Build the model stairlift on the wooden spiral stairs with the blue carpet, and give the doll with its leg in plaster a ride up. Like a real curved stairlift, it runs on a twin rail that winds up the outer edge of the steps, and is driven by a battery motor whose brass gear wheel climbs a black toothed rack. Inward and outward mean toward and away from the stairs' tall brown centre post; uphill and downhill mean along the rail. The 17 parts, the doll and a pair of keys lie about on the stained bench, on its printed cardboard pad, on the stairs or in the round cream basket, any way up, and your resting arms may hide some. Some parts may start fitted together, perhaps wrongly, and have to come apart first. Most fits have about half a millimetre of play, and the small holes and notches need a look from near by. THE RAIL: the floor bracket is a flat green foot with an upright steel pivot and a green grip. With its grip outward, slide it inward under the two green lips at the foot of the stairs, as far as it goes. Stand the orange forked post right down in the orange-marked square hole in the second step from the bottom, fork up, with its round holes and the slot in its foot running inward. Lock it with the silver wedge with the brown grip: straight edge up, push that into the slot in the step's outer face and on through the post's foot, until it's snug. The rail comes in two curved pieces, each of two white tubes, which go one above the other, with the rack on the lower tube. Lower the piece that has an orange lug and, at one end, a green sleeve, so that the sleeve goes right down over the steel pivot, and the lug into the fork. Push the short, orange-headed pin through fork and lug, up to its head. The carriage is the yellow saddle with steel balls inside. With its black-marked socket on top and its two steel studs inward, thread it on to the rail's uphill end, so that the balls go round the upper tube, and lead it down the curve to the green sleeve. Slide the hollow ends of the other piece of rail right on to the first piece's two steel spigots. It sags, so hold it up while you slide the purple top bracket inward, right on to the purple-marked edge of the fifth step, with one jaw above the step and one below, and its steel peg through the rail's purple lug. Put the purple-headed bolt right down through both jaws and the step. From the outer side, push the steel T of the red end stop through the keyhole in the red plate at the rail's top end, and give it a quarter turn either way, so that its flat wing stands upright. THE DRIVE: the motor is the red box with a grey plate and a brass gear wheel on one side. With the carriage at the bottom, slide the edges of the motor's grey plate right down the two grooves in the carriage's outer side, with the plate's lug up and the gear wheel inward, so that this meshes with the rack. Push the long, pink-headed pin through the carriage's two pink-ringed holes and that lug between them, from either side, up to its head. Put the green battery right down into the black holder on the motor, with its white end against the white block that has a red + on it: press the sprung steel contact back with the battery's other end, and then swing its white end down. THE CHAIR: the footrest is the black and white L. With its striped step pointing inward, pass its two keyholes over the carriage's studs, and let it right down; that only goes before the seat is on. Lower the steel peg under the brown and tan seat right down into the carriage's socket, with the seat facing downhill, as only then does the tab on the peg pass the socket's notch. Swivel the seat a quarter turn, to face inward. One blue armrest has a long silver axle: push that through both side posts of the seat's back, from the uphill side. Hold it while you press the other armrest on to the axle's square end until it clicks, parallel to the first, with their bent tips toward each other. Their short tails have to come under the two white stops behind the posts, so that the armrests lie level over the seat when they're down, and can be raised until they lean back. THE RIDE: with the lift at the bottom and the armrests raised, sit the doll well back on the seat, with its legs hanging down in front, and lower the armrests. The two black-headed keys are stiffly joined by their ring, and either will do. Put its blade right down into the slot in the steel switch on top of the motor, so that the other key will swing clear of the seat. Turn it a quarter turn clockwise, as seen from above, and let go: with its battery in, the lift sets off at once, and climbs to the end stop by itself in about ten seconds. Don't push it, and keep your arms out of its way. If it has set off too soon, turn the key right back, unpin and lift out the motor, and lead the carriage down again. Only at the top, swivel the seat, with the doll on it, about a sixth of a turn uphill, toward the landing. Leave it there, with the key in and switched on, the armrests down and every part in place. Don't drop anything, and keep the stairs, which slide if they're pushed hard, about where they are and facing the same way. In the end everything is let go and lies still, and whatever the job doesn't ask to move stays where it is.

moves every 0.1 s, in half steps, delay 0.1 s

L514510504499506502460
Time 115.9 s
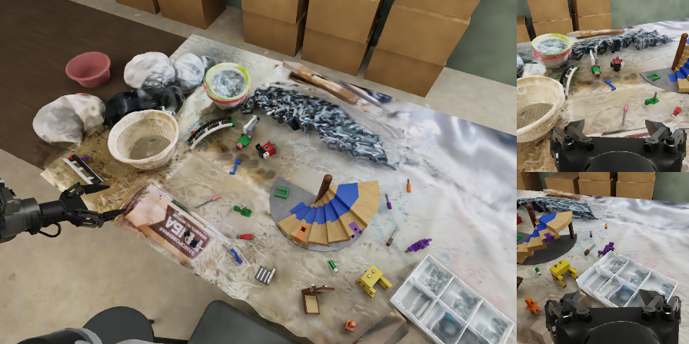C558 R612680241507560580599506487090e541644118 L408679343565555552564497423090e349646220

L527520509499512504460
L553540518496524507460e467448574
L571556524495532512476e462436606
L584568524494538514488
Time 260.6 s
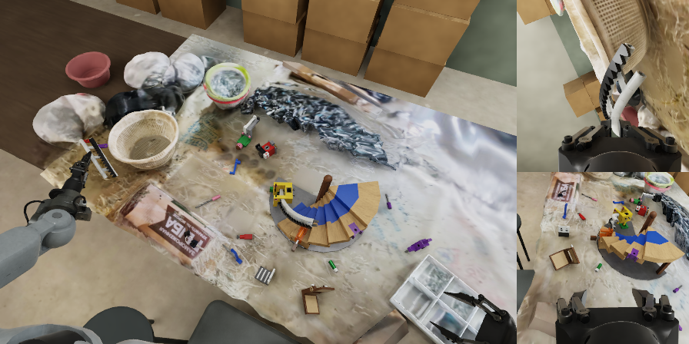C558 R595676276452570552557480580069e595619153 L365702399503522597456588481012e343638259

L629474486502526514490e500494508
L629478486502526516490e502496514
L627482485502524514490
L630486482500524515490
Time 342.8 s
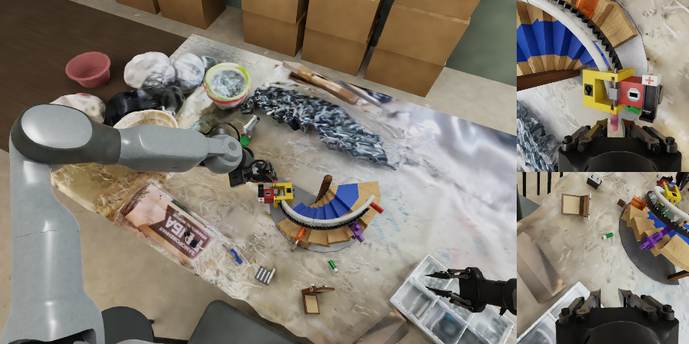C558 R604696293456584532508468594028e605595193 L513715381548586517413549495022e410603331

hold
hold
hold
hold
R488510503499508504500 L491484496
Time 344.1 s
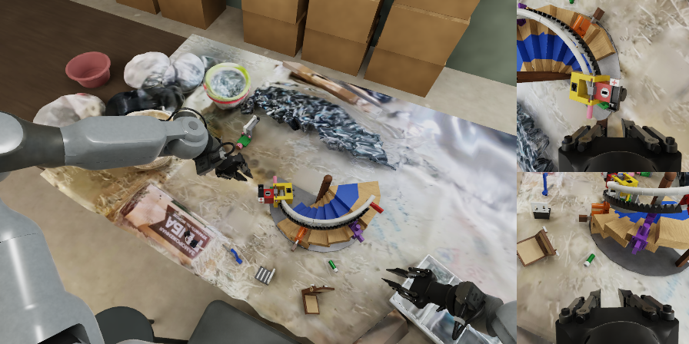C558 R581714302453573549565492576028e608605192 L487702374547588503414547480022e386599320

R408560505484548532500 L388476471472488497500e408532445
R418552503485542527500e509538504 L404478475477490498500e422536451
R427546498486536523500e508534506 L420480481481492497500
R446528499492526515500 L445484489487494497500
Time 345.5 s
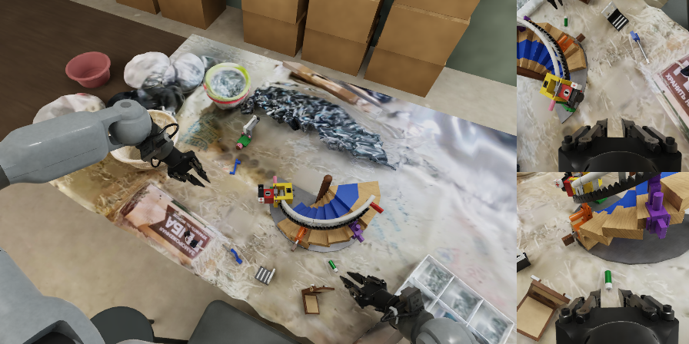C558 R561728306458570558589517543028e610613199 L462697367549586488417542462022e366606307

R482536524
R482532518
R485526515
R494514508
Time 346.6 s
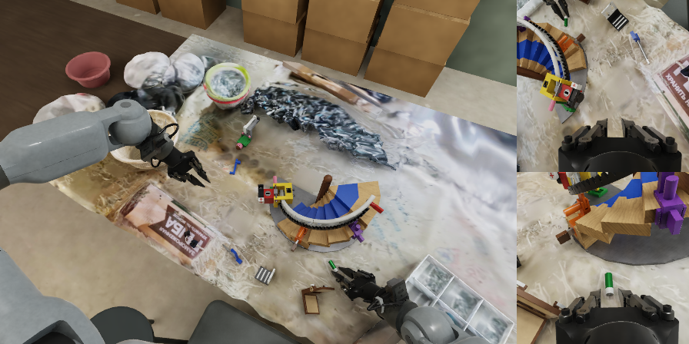C558 R558735310458570558588517543028e611614210 L462697367549586488417542462022e366606307

R500500500499498498472
R500500500500500500482
R500500500500500500490
R500500500500500500490
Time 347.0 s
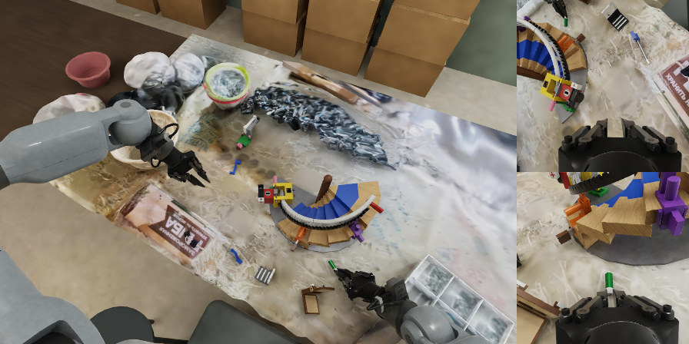C558 R557735310458570557588517544011e610613209 L462697367549586488417542462022e366607307

R500500500500500500490
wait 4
R500480500 L514496498504500493506
R500460500 L526490497506500486506
R497436503501502504490 L550482492513500473500
R497426503502502506490 L570474489521502463500
R484412511506504515490 L579470478521502457500
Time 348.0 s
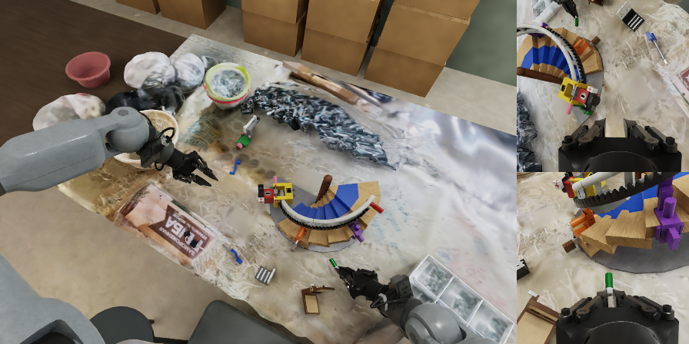C558 R557726310457570557588519544011e610612204 L469694367561579495425556466028e363611304

R476406517510508526490 L582468475520502455500
R467400522508510535490e500524442 L580466473522500454500
R464396527509510539490e500526450 L577466472522500454500
R460394534510512543490 L576464466522502454500
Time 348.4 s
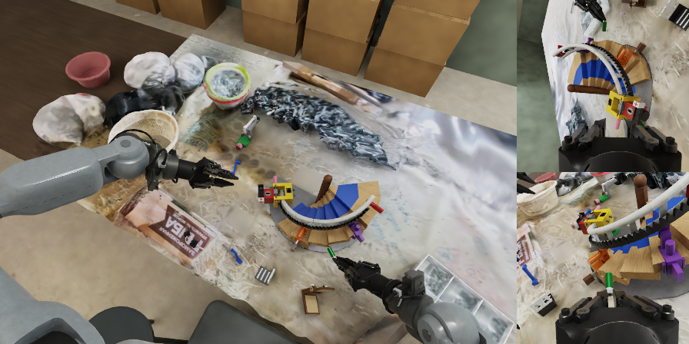C558 R551708313447558562585534540011e610613195 L485686364584554507448583478028e358619300

R460402534508512543490 L571464465523502456500
R459406539506512544490 L566462463525502456500
R457410539504512545490 L566462461525504456500
R455412540504510545490 L561464460525506456500
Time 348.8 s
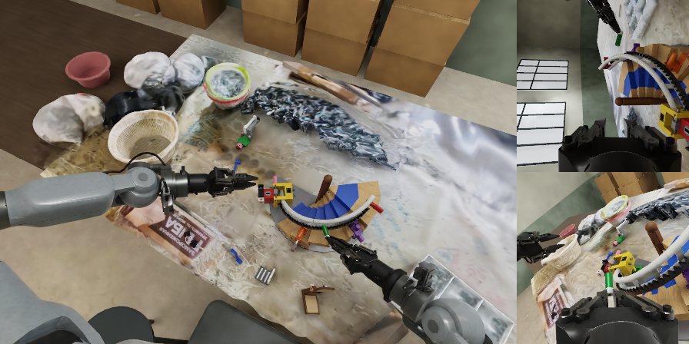C558 R544687321438536570573558535011e610615192 L499676358597521514480598496028e361621304

R453414540504510545490 L559462460527506457500
R455416540502510545490 L554464462529504456500e569530568
R453416538500508546490 L553460460529504456500e577544568
R458428535501506539490 L545468467525504462500
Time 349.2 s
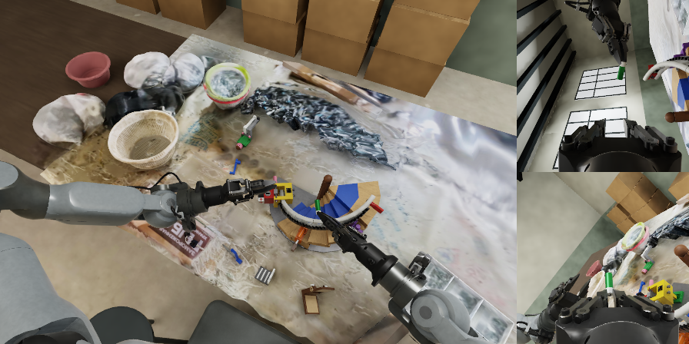C558 R536667331437510577550581531011e611616198 L512665349598480510517597520028e375624318

R461438530501506533490e502514531 L537472471522504467500
R471460521500504523490e502516522 L524484483516502477500
R479472512501502516490 L518492489510500485500
R489488505500500508490 L510496497507500494500
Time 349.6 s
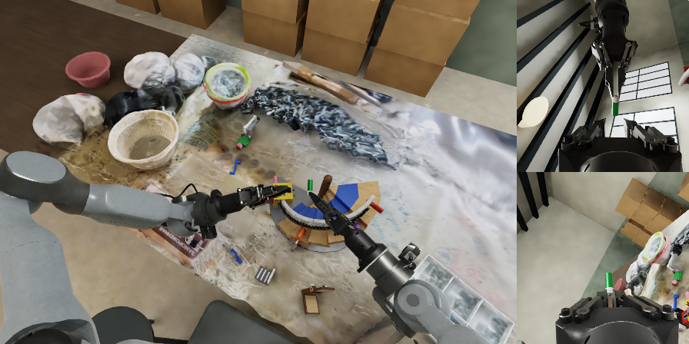C558 R531657336439498579536589530011e611617203 L518660344592462505535589530028e385630325

R492496500 L504500499
hold
hold
hold
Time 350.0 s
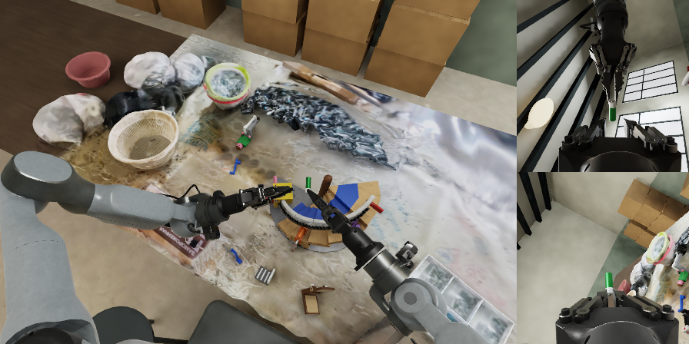C558 R530657336439497579534589530011e611618204 L518660344592462504535588531028e387631326

hold
L513490503500500500492
L526482503500500500492
L538474502500502500494
L542474501
L537478500
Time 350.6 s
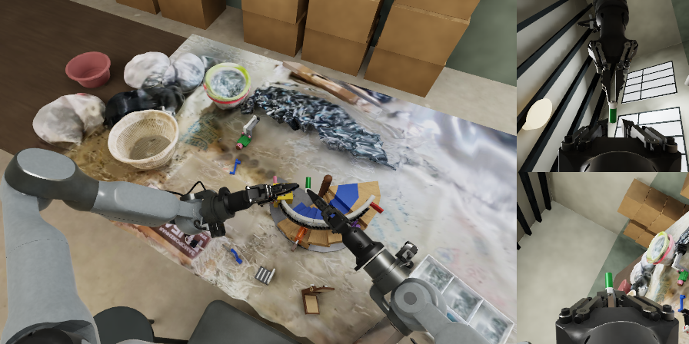C558 R530657336439497579534589530011e611618204 L523657345593462504535589531021e389630327

L529484500
L515492502
L505496503
hold
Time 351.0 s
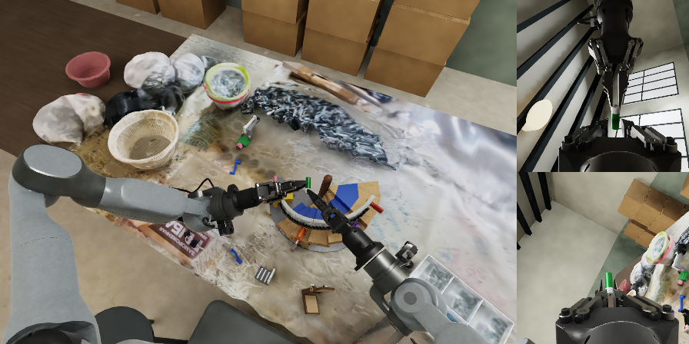C558 R530657336439497579534589530011e611618204 L528655345592462504535589531021e392630329

hold
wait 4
L502500499500500500480
L502500499500500500480
L502500499500500500488
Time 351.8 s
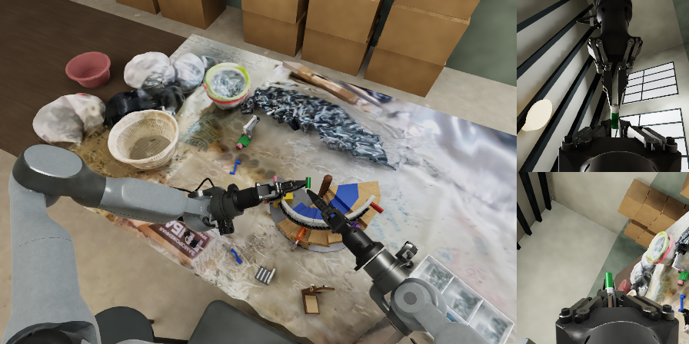C558 R530657336439497579534589530011e611618204 L528655345592462504535589531012e393630329

L502500499500500500490
L502500499500500500490
L500500500500500500490
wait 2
R499502498500500500514
R499502498500500500514
R499500498500500500511
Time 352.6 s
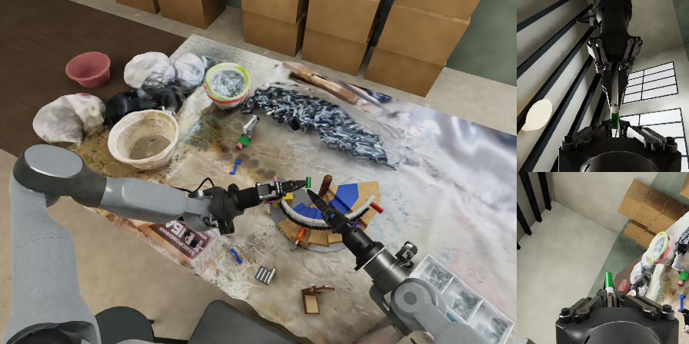C558 R530657336439497579534589530016e611618204 L528655345592462504535589531011e393630329

hold
hold
R504500501
R504500501
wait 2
R513502486
R523502473
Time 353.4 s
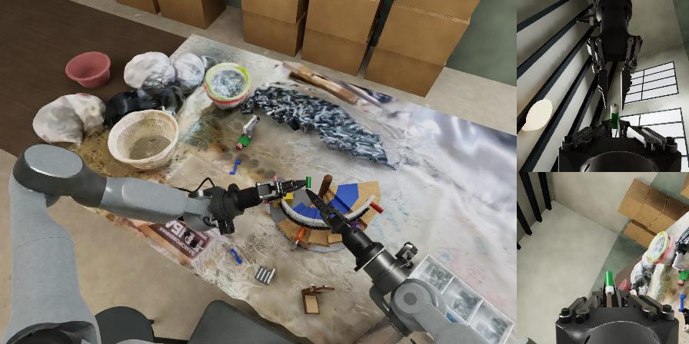C558 R530657336439497579534589530023e611618202 L528654345592462504535589531011e393630329

R541506455
R552508442501502498500
R572528438504502493500 L499508504498500507490
R582540437506500490500 L498516509494500516490
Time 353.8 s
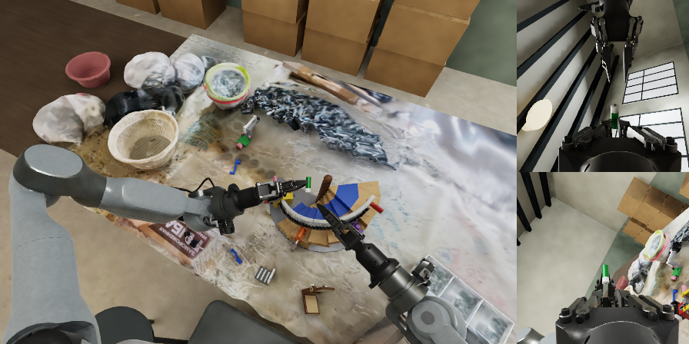C558 R537659326437498578536588532023e610621190 L528655345593463504534589530011e392629329

R595556438503500489500 L495528518491500527490
R598556435504500486500 L494538523488500539490
R600558434504500484500 L489544528486498546490
R599558432502500485500 L489542528484498548490
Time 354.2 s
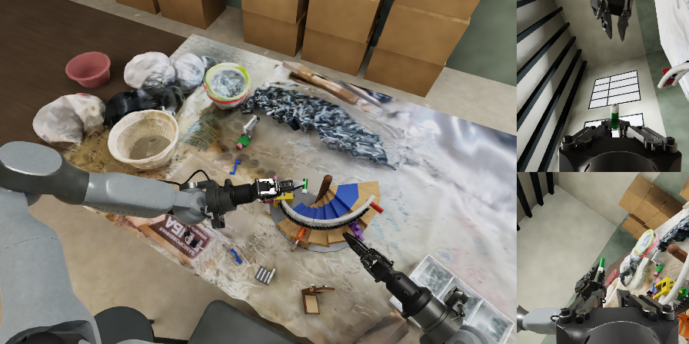C558 R555671310434502575544582537023e606627173 L527665350599491507507597521011e386621325

R597556431501500483500 L487544527485498550490
R597554431501502483500 L484540525487500549490
R597552431501502483500 L480540524489500549490
R594552430499500482500 L479540527489500551490
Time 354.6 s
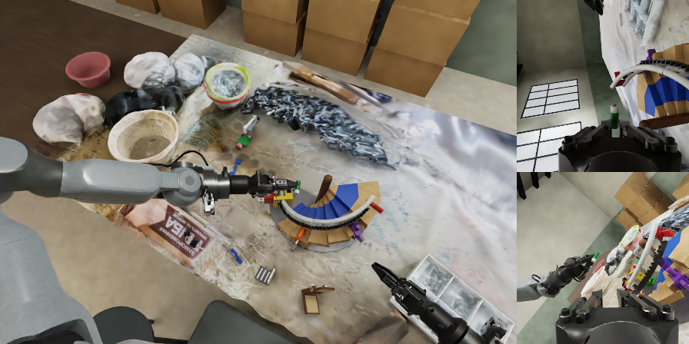C558 R570680298433509574552576538023e603631164 L525675355597525506474596511011e382612322

R592550428497500482500 L479540527489500551490
R591548431497502482500 L477536529491502550490
R579542440498502484500 L473540528492502552490
R566532448498500486500 L471538531492500552490
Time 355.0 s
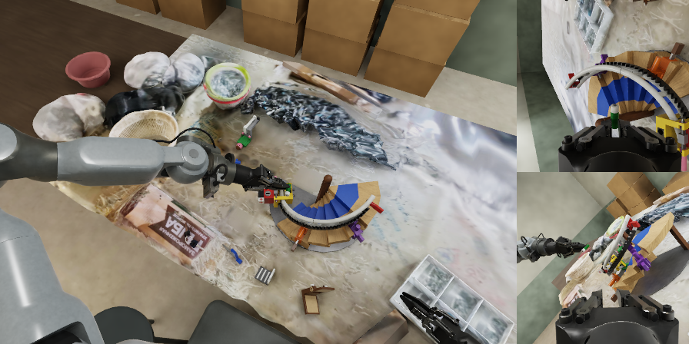C558 R588691282434520573562569537023e599633157 L519687359577564500436577503011e389600322

R544522465499500490500 L469536530492500552490
R531514479500502494500 L467536530492500552490
R514506490 L465536531494502552490
R507502496 L464538529494502552490
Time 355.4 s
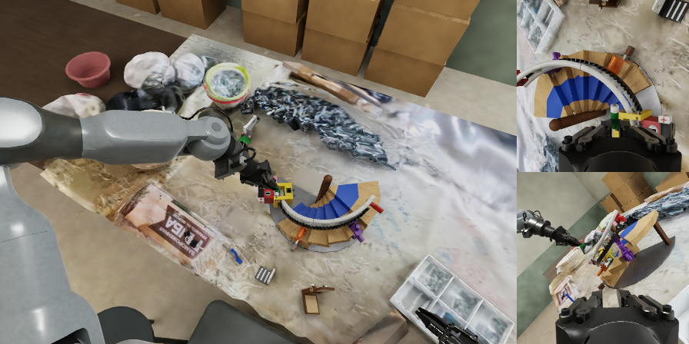C558 R595695277435523573566566537023e598634156 L513695362551586495414551499011e403591325

L464538527494500552490
L463538525494500552490
L471532523495500543490e585516515
L477528521495500535490e567528516
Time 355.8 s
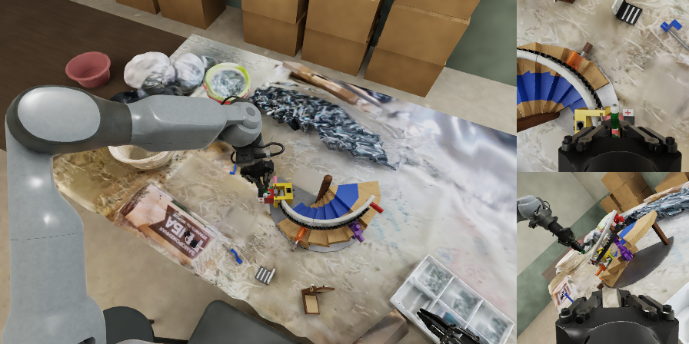C558 R595695276436523573566566537023e598634156 L504704366512599489401512499011e425587327

L489532513495498520490
L500536515499500511490
L499536511
L501534510
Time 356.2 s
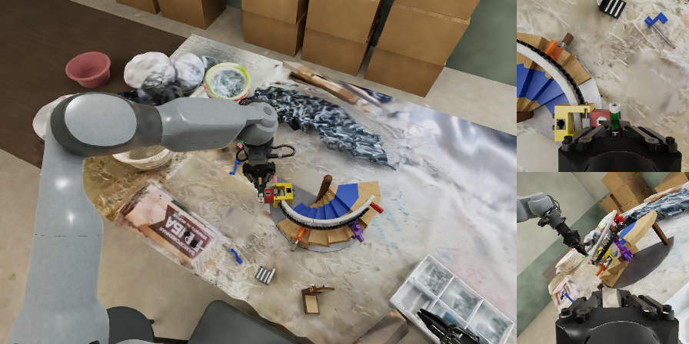C558 R595695276436523573566566537023e598634156 L502710368502599487400502499011e433592330

L502518506e498522509
L502506501e493514506
L506498500
L504498501
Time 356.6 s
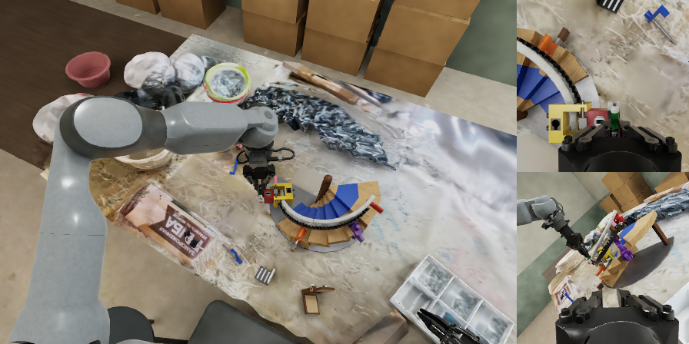C558 R595695276436523573566566537023e598634156 L502714369501599487400501499011e433595331

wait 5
L500504500
L499508502
L499506502
L499506504
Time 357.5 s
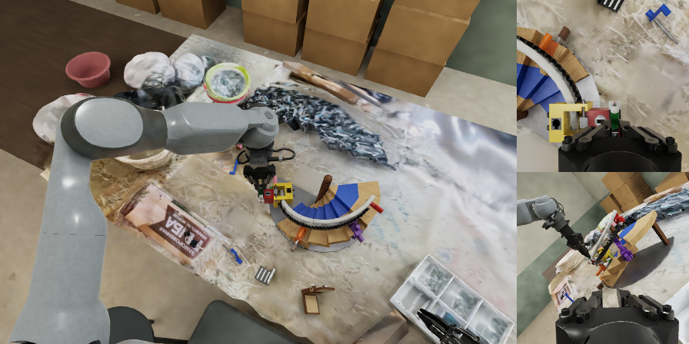C558 R595695276436523573566566537023e598634156 L503714369501599487400501499011e433596331

L500506506
L499504504
L502502506e495516505
L500502508e494518508
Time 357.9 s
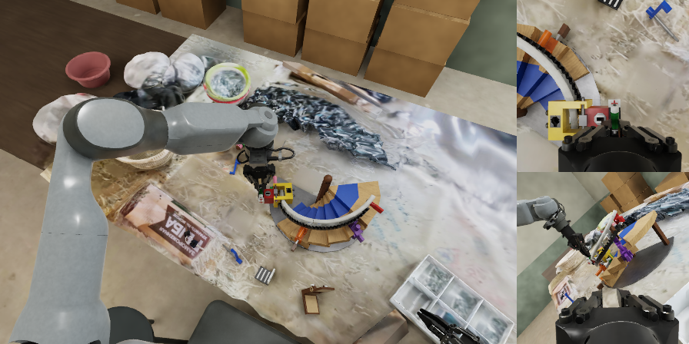C558 R595695276436523573566566537023e598634156 L502715371501599487400501499011e433597332

L502500508
L501500510
L501500510
L500500508
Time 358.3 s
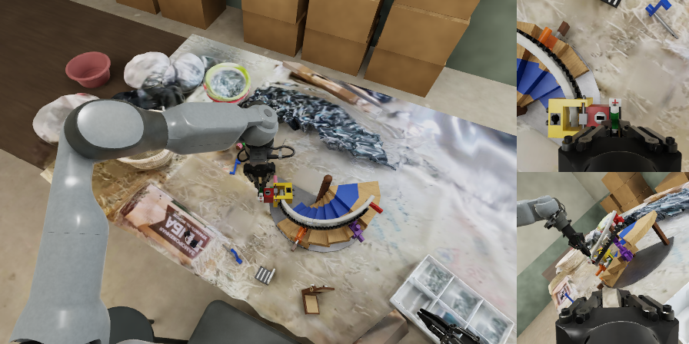C558 R595695276436523573566566537023e598634156 L503715372501599487400501499011e433599332

L500500506
Le497510503
Le497510503
hold
